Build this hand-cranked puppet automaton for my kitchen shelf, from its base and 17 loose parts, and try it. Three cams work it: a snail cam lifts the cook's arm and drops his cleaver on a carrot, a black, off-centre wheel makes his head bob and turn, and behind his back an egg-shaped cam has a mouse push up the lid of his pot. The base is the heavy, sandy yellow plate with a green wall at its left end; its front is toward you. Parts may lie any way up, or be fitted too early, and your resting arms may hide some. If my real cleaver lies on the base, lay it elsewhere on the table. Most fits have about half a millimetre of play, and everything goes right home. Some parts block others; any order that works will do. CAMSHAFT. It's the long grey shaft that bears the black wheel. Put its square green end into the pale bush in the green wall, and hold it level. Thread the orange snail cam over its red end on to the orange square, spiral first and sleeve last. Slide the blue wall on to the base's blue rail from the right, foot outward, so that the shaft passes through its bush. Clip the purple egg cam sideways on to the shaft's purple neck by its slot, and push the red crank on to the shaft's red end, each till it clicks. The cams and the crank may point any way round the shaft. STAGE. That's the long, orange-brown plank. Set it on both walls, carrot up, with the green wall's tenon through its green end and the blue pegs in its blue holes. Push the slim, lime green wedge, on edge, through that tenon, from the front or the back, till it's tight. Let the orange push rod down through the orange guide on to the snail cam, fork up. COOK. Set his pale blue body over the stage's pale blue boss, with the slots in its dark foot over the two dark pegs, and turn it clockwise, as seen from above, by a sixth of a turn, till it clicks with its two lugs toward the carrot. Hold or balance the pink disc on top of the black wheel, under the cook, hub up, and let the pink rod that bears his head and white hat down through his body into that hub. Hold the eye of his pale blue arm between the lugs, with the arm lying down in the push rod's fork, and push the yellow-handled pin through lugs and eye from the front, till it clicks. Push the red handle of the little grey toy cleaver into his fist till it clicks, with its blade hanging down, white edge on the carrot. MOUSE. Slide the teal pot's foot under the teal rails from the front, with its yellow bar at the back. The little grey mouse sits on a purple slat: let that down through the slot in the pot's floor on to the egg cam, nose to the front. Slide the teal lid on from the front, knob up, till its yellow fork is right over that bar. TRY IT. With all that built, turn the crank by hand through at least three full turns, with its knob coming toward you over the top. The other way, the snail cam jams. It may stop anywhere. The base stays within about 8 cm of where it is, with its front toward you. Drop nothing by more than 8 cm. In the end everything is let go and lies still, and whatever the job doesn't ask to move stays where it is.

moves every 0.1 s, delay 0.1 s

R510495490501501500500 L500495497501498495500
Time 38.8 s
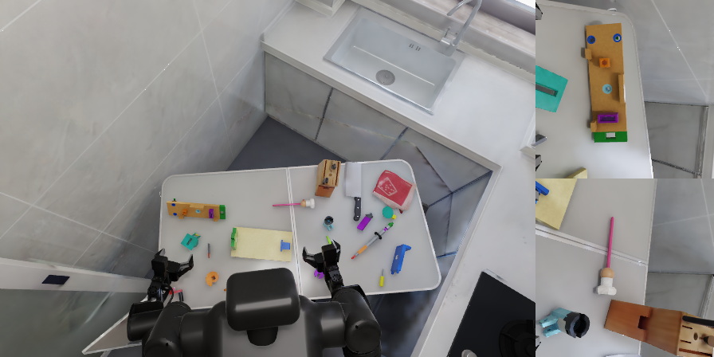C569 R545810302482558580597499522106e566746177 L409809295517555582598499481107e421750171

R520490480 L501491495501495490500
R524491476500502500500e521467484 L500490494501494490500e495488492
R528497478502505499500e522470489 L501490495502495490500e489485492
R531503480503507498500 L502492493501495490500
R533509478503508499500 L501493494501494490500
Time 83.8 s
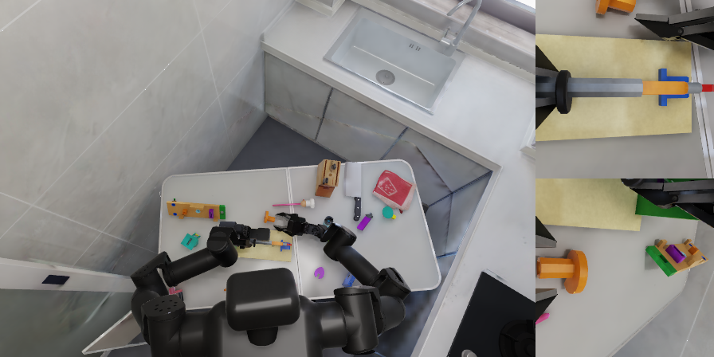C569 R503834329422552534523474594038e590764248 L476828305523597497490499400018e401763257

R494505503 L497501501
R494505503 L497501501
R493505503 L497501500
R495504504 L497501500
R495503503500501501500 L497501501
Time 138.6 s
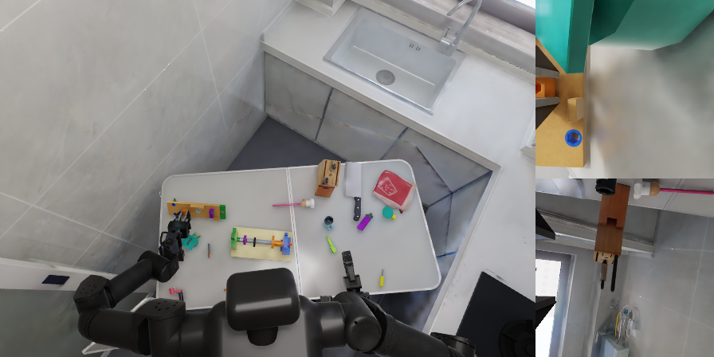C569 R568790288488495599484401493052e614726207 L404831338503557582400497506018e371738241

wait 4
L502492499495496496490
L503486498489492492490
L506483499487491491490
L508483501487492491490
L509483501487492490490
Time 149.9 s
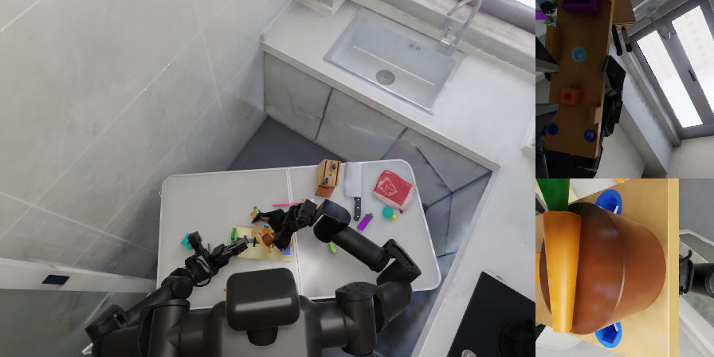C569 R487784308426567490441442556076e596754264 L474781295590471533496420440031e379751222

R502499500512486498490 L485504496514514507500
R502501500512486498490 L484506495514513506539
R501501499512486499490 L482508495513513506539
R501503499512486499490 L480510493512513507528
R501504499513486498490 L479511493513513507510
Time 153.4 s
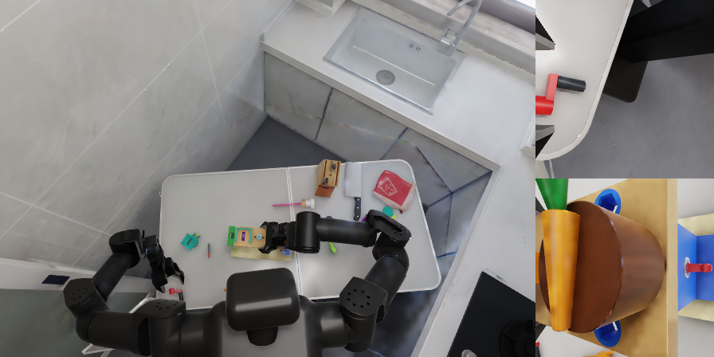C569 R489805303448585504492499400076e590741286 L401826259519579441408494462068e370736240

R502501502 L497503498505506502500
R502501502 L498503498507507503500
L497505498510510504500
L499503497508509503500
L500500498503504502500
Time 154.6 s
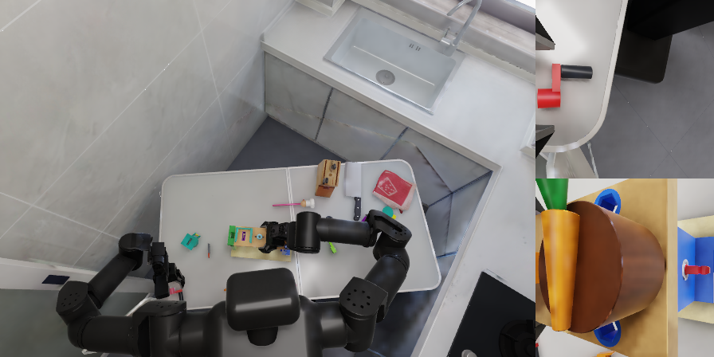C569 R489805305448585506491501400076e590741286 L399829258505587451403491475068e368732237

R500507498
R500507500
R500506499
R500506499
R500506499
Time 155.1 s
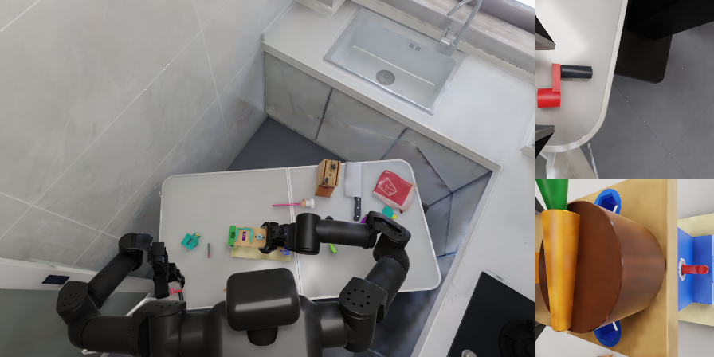C569 R489808304448585506490501400076e590742285 L399829258505587451403491475068e368732237

R500508499
R500510499
R500507499
R500505499
R500505499
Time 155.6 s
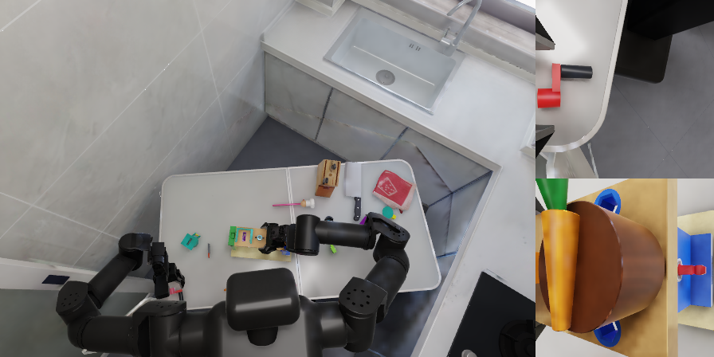C569 R489811304448585506490501400076e590742284 L399829258505587451403491475068e368732237

R500507499
R500507499
R500507499
R500506499
R500506499
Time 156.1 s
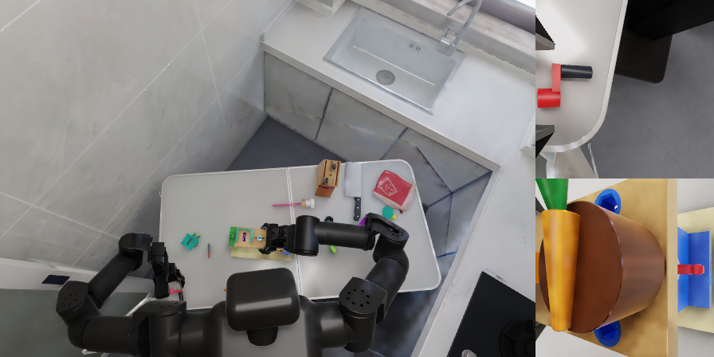C569 R489813304448585506490501400076e590743284 L399829258505587451403491475068e368732237

R500507499
R500506499
R500506499
R500504499
R501503499
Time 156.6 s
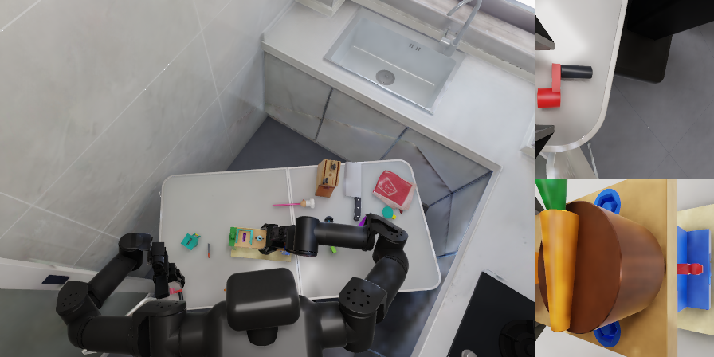C569 R489815304447585506491501400076e590743284 L399829258505587451403491475068e368732237

R501503499
R501503499
R501503499
R500503499
R500503499
R501503499
R501503499500500500514 L502511496
R500502499500500500509 L503522492500499499500
R501501499500500500506 L504524489
L502520488
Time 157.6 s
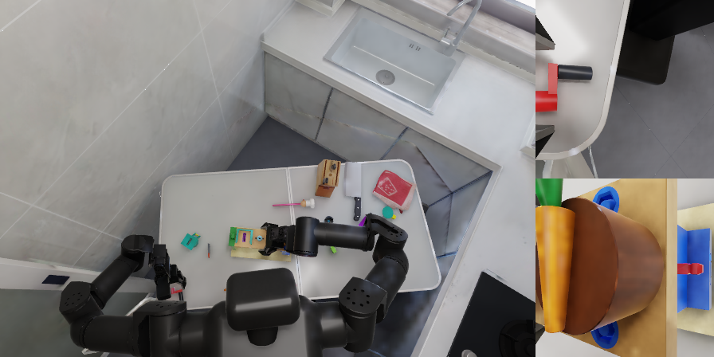C569 R489815304447585506491501400084e590743284 L400835256506587451404492474068e369735237

R504495499 L502514491
R506490499 L502510493
R507487500 L501505497499499500473
R506487501 L501502498499500500473
R506489501 L500501500500500500480
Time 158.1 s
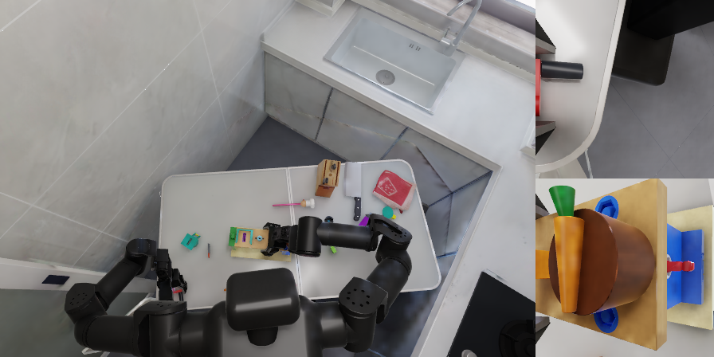C569 R491812303447585505491500400084e592741283 L400839253506587450404492474051e370737237

R505491501 L501501500500500500492
R504492500 L501501500500500500492
R503493500 L501501500500500500492
R504493501
R504492501
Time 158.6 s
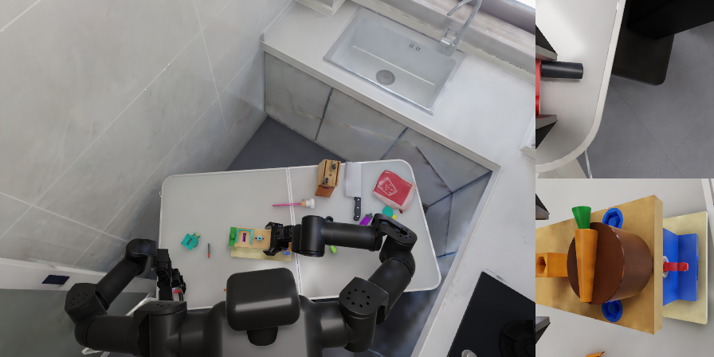C569 R493808303447585505491501400084e595740283 L400839253506587450404492474051e370737237

R503494500
R501497501
hold
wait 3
R511478499 L509479505
R523457498 L517458510
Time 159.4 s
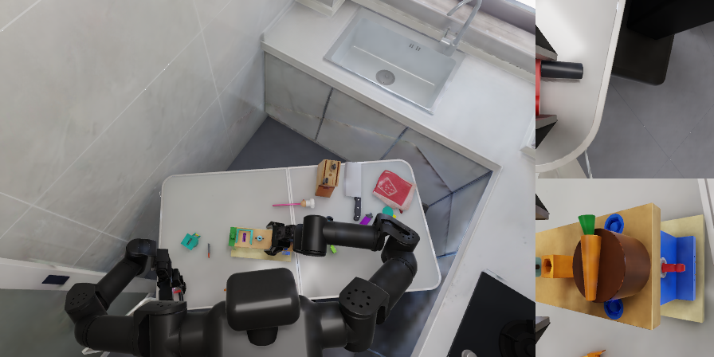C569 R496805302447585504491499400084e598736281 L402837253506586450404491474051e369735236

R529447502 L527455518504495496490
R530447502 L534463523506488492490
R527456502 L532472521506488492490
R524465503 L527480518505490494490
R523470500 L527482517504491495490
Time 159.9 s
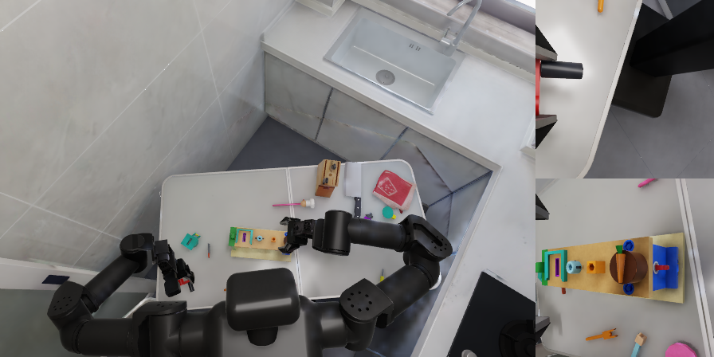C569 R510782302447585505491500400084e609723277 L417819263522589459409503458051e365727235

R516480501 L518487511503494497490
R511486501496501501500 L519488512503495496490
R510489499490501502500 L524486515503493495490
R512488503490502503500 L529484518504492495490
R508492503494502502500 L520488513503495497490
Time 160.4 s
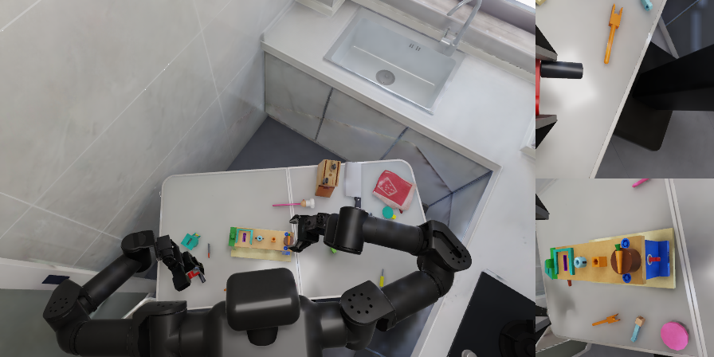C569 R517774301445584496490489401084e614716272 L428813271533589468416512447051e365725235

R506495502493502502500 L520488513502495496490
R504496499489501503500 L525487517503493496490
R505495501488502503500 L530485520504492495490
R503497502493501502500 L521489513503495496490
R503497502493501502500 L521489513503495496490
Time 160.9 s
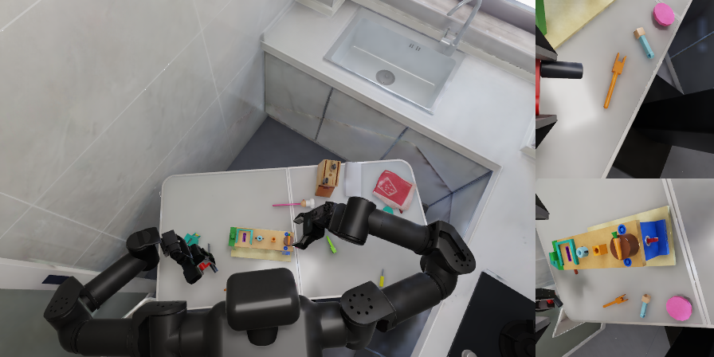C569 R519772301442580485489473404084e615714271 L439807278542588476423520439051e365726235

R504497500490501503500 L526487517503493496490
R504497500488502504500 L531484519504493495490e505515501
R502498500492501503500 L521489513503495496490e504512499
R503499500492501502500 L521490512502495496490
R503498499489501503500 L526488516503493496490
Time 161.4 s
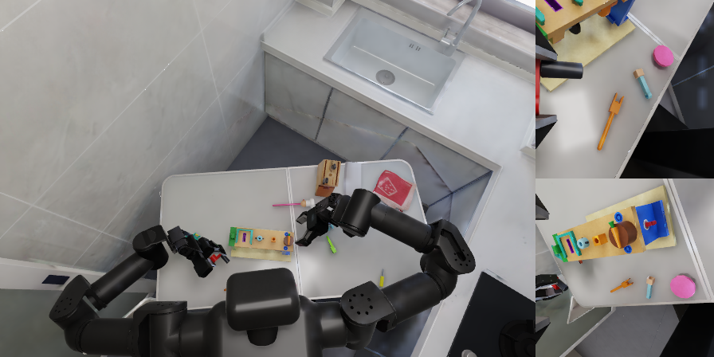C569 R521770301438574473489458410084e614714271 L450802286549586485432527432050e367731236

R505498500488501503500 L532485518504493495490
R503499499492501502500 L521489512503495496490
R503500500492501502500 L521489513503495496490
R503498498489501503500 L525488517503493496490
R505499500488502503500 L532485519504492494490
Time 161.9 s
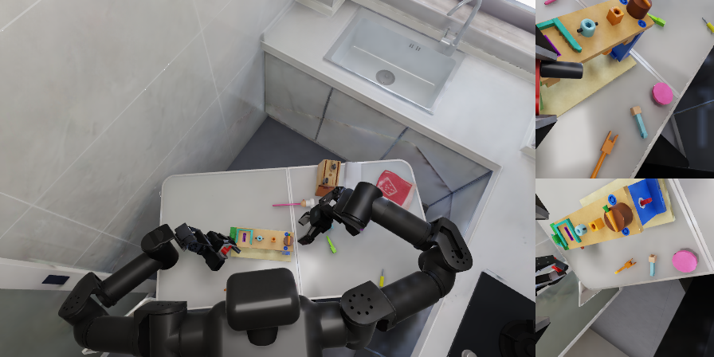C569 R523768301434565462490442419084e614715272 L463796294556583496443535426050e370737238

R503499500492501502500 L521489513503494496490
R503500499491502502500 L521489513503494496490
R504499498489502503500 L526487518504492495490
R505499499488502503500 L532484519505491493490
R503500499492501502500 L521490511503494495490
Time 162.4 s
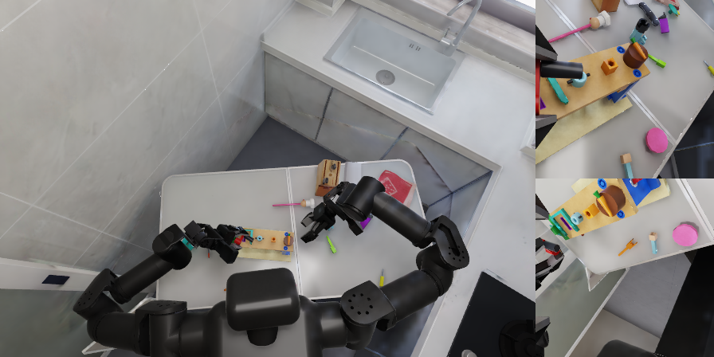C569 R525767301430554453491428431084e613717273 L475790303563577510458544421050e376746241

R503500499490502503500 L521491511503493495490
R505499498486503505500 L525489516505489494490
R505500499488503504500 L525488511504491493490e518522497
R506500499487503504500 L524489510504490493490e520522495
R506499499484504506500 L525489515505487492490
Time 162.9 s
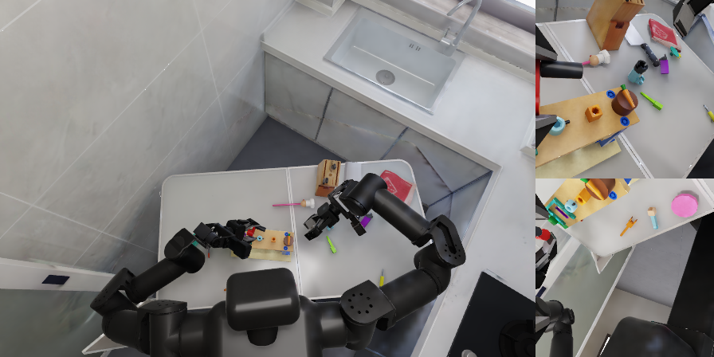C569 R528765300425539447494415447084e612719274 L486786310566570527476554419050e383754241

R508500499482506506500 L518492507503493494490
R508500498481506506500 L507498500
R508501499481506507500
R508502499482506507500
R508502499482506507500
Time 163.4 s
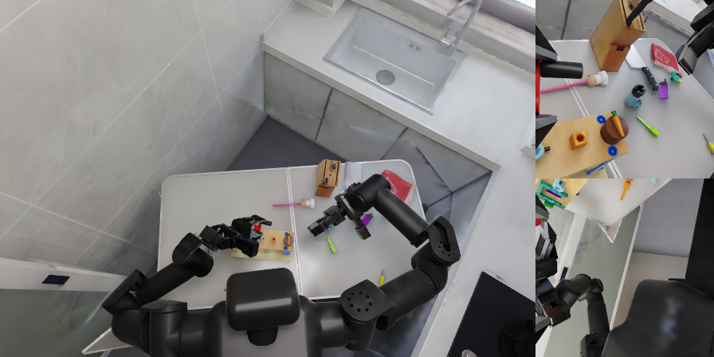C569 R532764300416512447501403477084e611722274 L490784312568566533484557419050e387759241

R508502499482506507500
R508503499482506506500
R508503499482507506500
R508503499482508507500
R508504499482508507500
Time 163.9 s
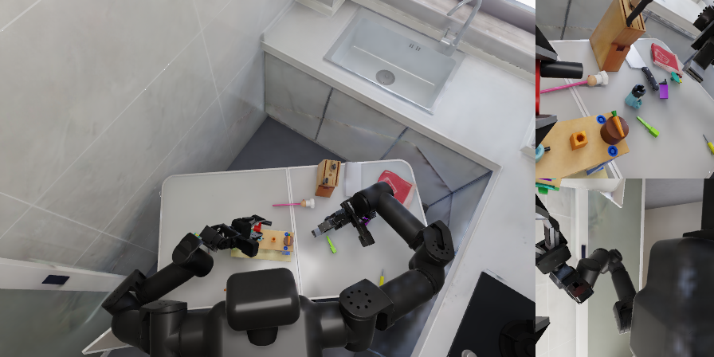C569 R536763301410485458513401507084e610726272 L490784312568566533484557419050e387759241

R508505499483509506500
R508505499483510506500
R510505498483510506500
R510506498483509506500
R510506499483509506500
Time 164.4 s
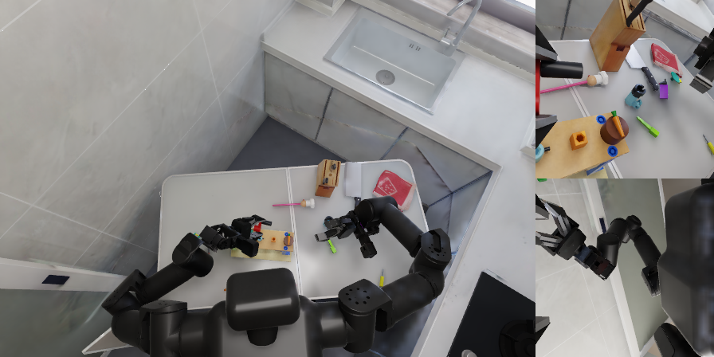C569 R541764301408465481528409532084e611730268 L490784312568566533484557419050e387759241

R509507499483510506500
R510508499484511506500
R510508498484511505500
R509509498484511505500
R509509498484511505500
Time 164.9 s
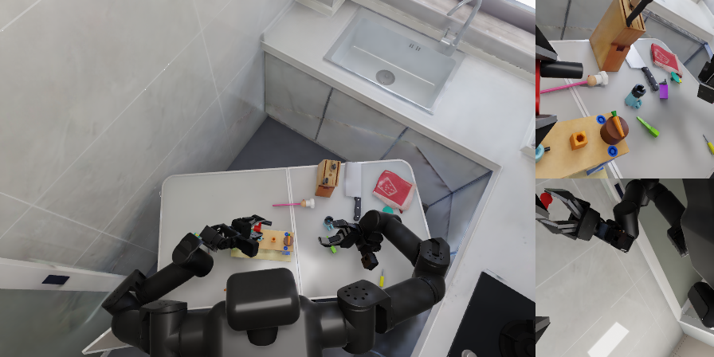C569 R545766302412453510546425548084e612732263 L490784312568566533484557419050e387759241

R509510497484512504500
R510510497485512504500
R509511497485512504500
R508510497485513503500e505502480
R508511497485513503500e505501479
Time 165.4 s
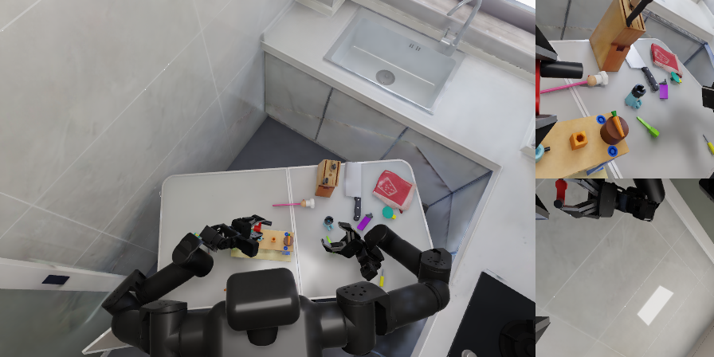C569 R550769303422454542563443553084e615732256 L490784312568566533484557419050e387759241

R509511497486513504500
R507510497486513504500
R507511496485513504500
R507511496485513503500
R507512496486513502500
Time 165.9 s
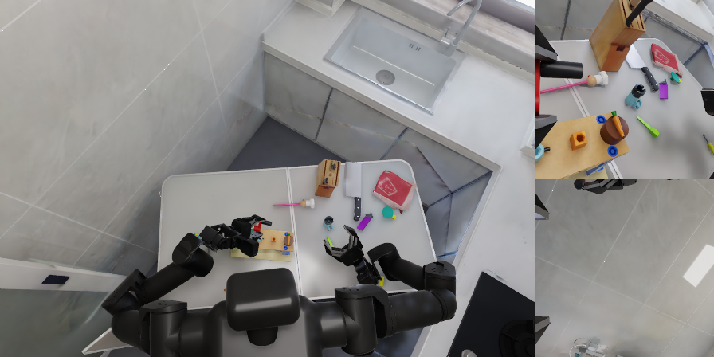C569 R554774304440463571579460547084e617730248 L490784312568566533484557419050e387759241

R507511496486514501500
R506512496486514501500
R506511496487514501500e504493486
R506511496487514500500e504493487
R507511496487515500500
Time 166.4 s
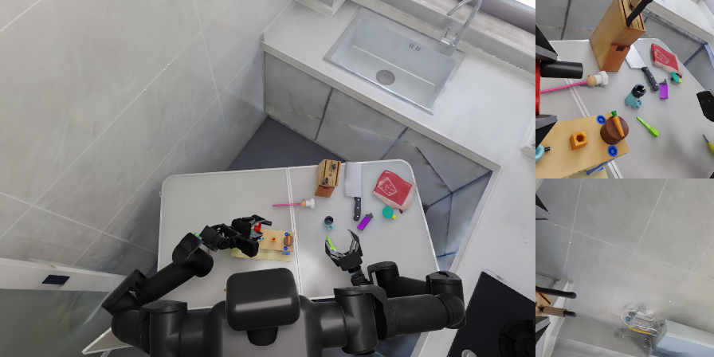C569 R559779304462481591590470531084e620726243 L490784312568566533484557419050e387759241

R506511496487515500500
R505511497487515501500
R505511497487515501500
R508515497488515500500
R510520497488515500500
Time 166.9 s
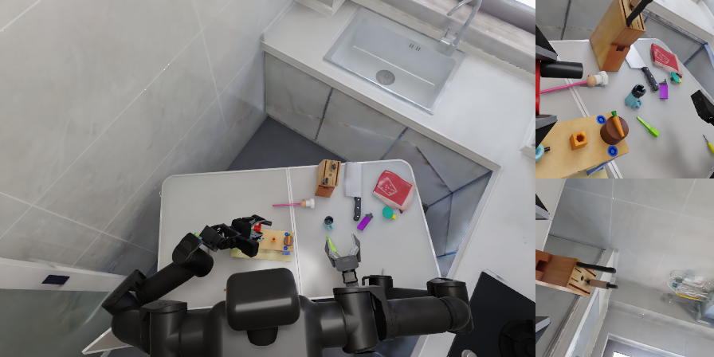C569 R563785304489502599596474511084e621725241 L490784312568566533484557419050e387759241

R509522497492509501500
R506520497497502501500
R507519497
R505516498
R503513498e497509491
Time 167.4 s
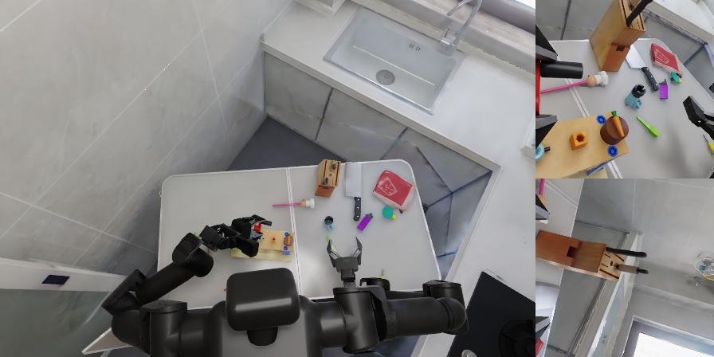C569 R568794304497508600597475505084e619728240 L490784312568566533484557419050e387759241

R503510498e497507490
R504508498
R502508498
R501507499
R501507499
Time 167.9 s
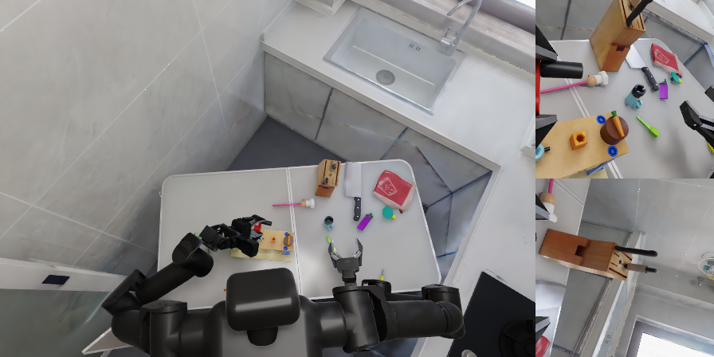C569 R569798303497509600597475505084e618731237 L490784312568566533484557419050e387759241

R501506499
R500504499
R499502499
R498501499
R498500499
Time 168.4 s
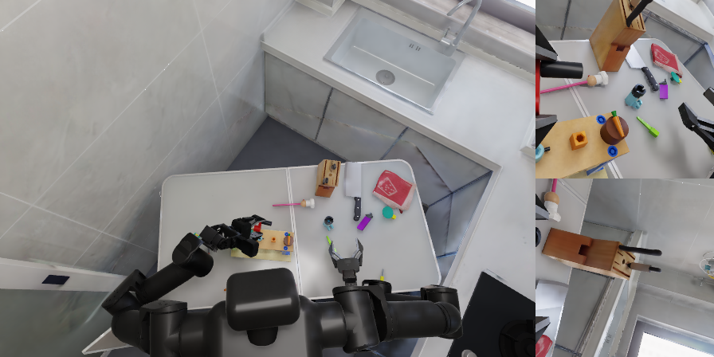C569 R570799303497509600597475505084e618732237 L490784312568566533484557419050e387759241

R498500499
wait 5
R497497498504495495500
R495494495509490490500
R496495496511489488500
R495495499511489488500
R493494502512490488460
R491493504512490488460
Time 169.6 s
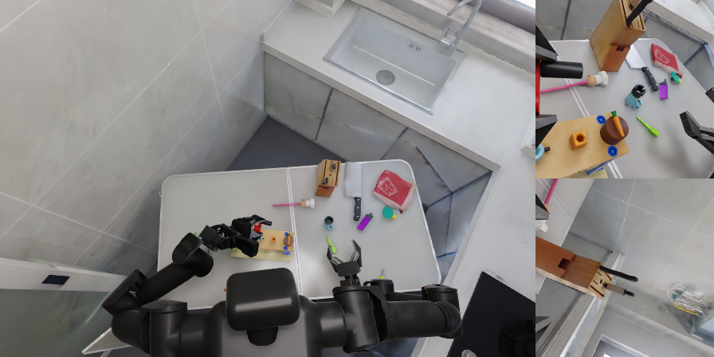C569 R565796300476493597588456518075e618732237 L490784312568566533484557419050e387759241

R488493505512489488464
R486492505512488488483e500501498
R484492506512489488493e500500497
R484492506511490488500
R481492506511489488500
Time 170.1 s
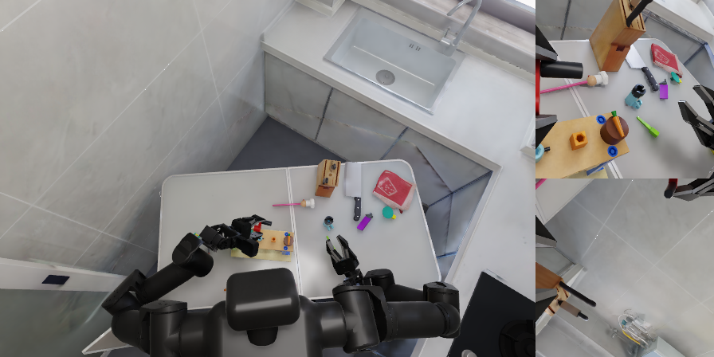C569 R556793302454481587572434524038e618732238 L490784312568566533484557419050e387759241

R479490508512488489500
R478490509512489489500
R478490509512489488500
R477489509512488488500
R477489510512489489500
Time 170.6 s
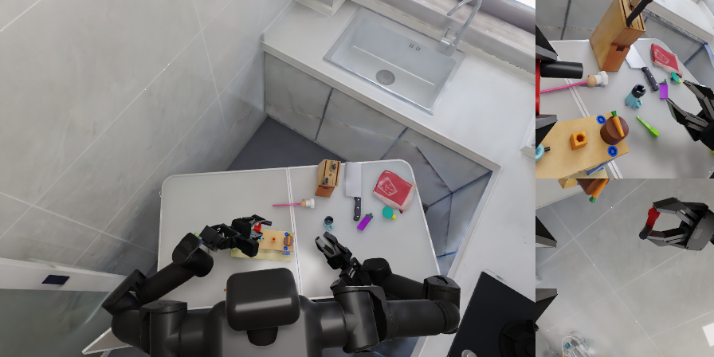C569 R543789304432477569551417523038e618732241 L490784312568566533484557419050e387759241

R475488511512489489500
R474489510512488489500
R475488511512488489500
R475489511512489489500
R474488510513489489500
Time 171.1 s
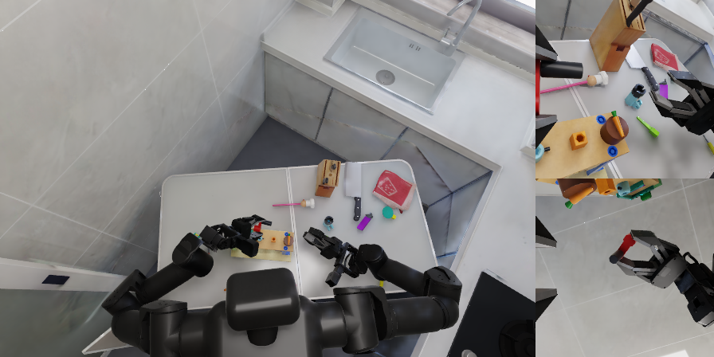C569 R530785307414481548528405513038e617731246 L490784312568566533484557419050e387759241

R474489510513489489500
R475489511512489489500
R476489510512488490500
R476489509512488490500e494508510
R477490509512488489500e494508511
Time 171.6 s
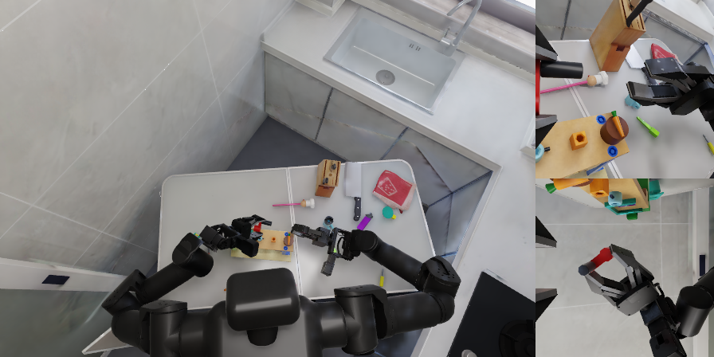C569 R517782310403493525506400497038e616733251 L490784312568566533484557419050e387759241

R478490509512488489500
R479491509513488490500
R480492508513488490500
R481493507512489489500
R483494506512489489500
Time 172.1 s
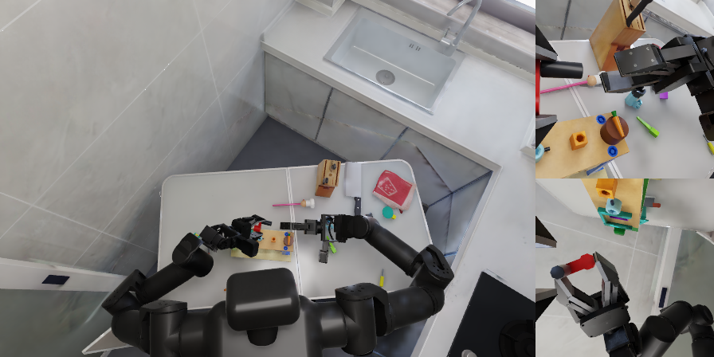C569 R506781312401510504489404476038e612736259 L490784312568566533484557419050e387759241

R485494505511489491500
R490495504507493494500
R492498503506494494500
R493501500507493493500
R492498501507492494500
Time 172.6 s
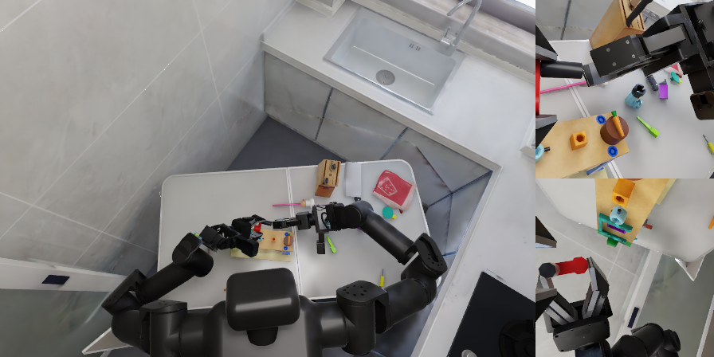C569 R501780313403524492481411460038e608737266 L490784312568566533484557419050e387759241

R494498501504495496500
R494499502505495496500
R495502500506493494500
R493500500507492493500
R495499501505495495500
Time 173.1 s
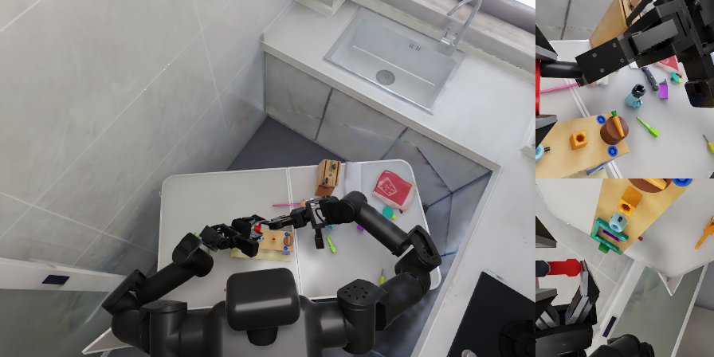C569 R498781312408535483478417448038e605737271 L490784312568566533484557419050e387759241

R498498501502498498500
hold
hold
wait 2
R491504498500500501500
R484507497
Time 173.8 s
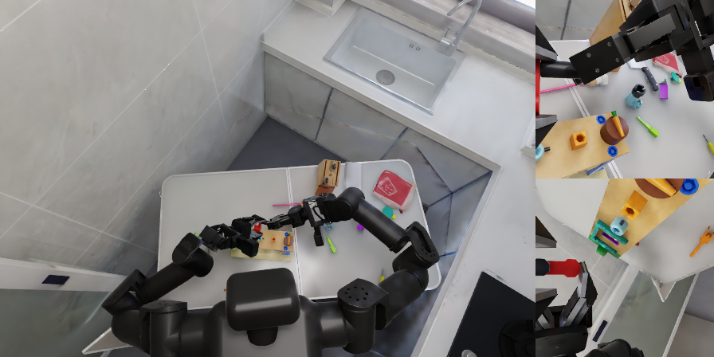C569 R497780313409537483477419446038e603738273 L490784312568566533484557419050e387759241

R482508496500500502500
R490505498
R492504498
R492504499500500501500
R491504498
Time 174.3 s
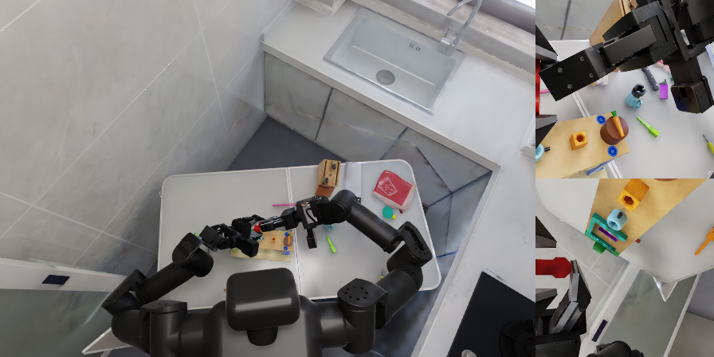C569 R490783311408535483479419446038e601741274 L490784312568566533484557419050e387759241

R493503499
R494503499
R494503500
R494503499
R494503499
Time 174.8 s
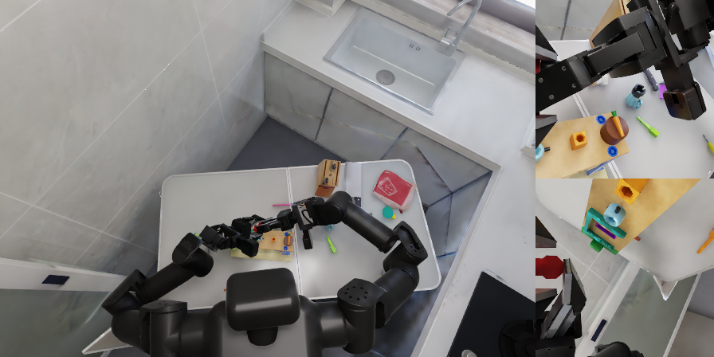C569 R487784310408535482480418446038e599743275 L490784312568566533484557419050e387759241

R497502500500500501472
R499501500500500501472
R500500500499500500480
R500500500499500500489
R500500500500500500489
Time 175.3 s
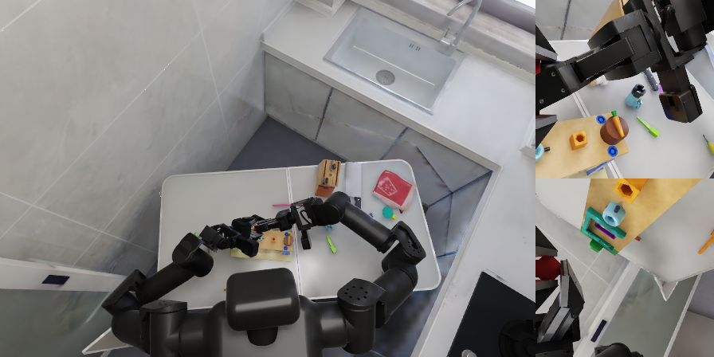C569 R486785310408535482480418446022e598743275 L490784312568566533484557419051e387759241

R500500500500500500489
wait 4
L500500500500500500514
L500500500500500500514
L500500500500500500511
hold
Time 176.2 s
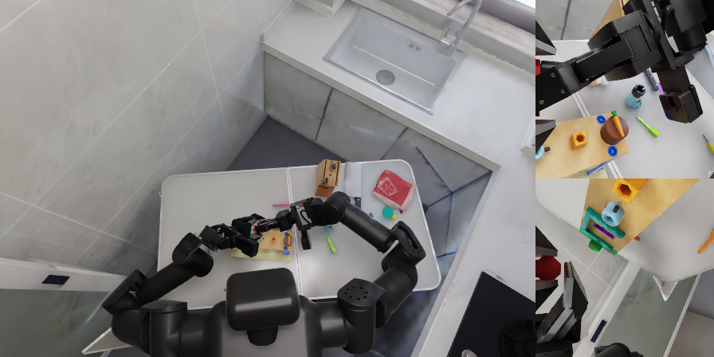C569 R486785310408535482480418446022e598744275 L490784312568566533484557419062e387758241

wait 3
L500500499
L499500499
L496496498
L492493496
R510479505 L481482491
R520459510 L471474487
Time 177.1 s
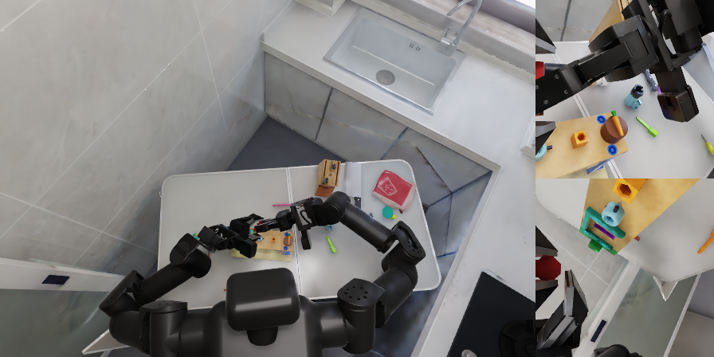C569 R487782310408534481480417447022e600742274 L487780310569565532484557419062e384755238

R527465516508505501490 L472477483498498498500
R527482514514508502490 L479485480496497495500
R526496505515509503490 L488497482491495491500
R524500503516509503490 L494504488489494489500
R526507499516508501490 L496508490488493488473
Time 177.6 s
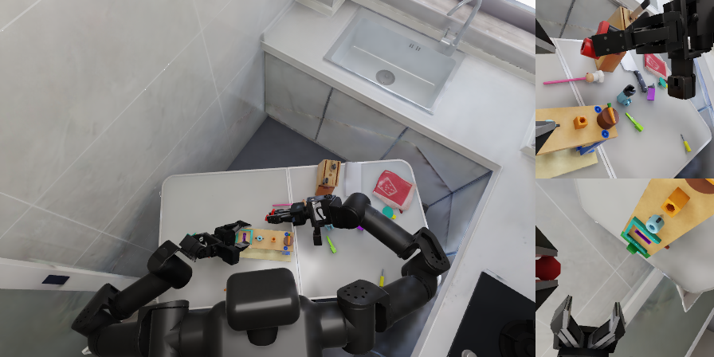C569 R500772317405531501476430432022e611732265 L479774302575560530496549413062e375747227

R527509498517506500490 L496510491487493488473
R529514496517504499490 L497511490487493488480e506505473
R530517494517502498490 L497512490487492488494e508506472
R531521491517501496490 L497514487486492491500
R530524489516500495490 L497517486484492495500
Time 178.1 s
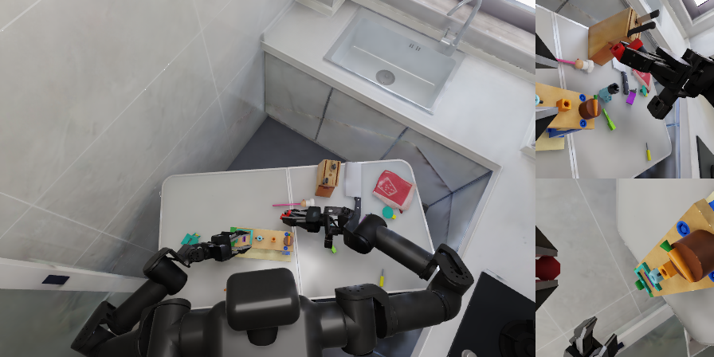C569 R514777318406529518470457415022e619723253 L478779297582550528516527405036e377748216

R519518491509500497490 L499511491490495498500
R519519491508497495490 L500510490490495499500
R523522490512494493490 L499514487486494499500
R520519493508496494490 L500511489490496499500
R517521491507495494490 L500512490490495499500
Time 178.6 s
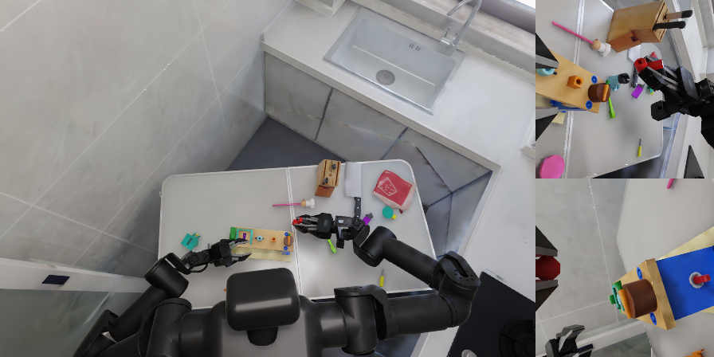C569 R525787314408533519473477407022e621719249 L477785291581553525525507404036e380749211

R520524489511492492490 L500517486486493500500
R516520491506495493490 L500512489490496500500
R514520490505494493490 L501513488491497505500
R516525488508489490490 L500520484487497509500
R517532486506491492490 L502518483488498509500
